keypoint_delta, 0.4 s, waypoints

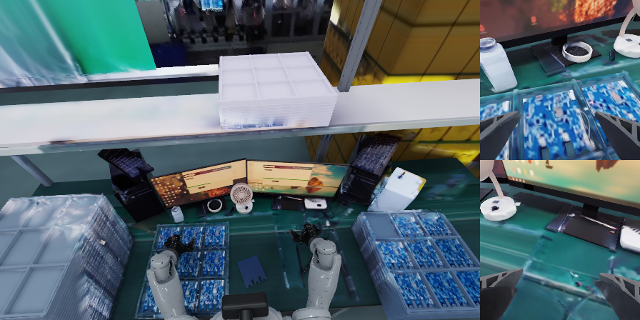R 278 1115 526, -25 58 77, 95 0 30, 79. L -330 1129 493, 19 58 79, 97 -1 -22, 79. Camera 1248, -3 73 68, 100 4 0

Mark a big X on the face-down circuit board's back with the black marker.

R522506497484509468458501499 L509500494512500484530499502
